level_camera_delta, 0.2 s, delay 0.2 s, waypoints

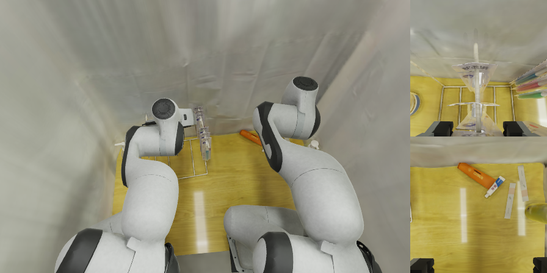R 283 779 435, 1 100 -2, 100 0 8, 78. L -139 820 489, -5 94 34, 99 -1 16, 41. Camera 1126, 0 88 48, 100 1 0

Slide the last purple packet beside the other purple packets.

R500500500500500500500 L499501497500499500495
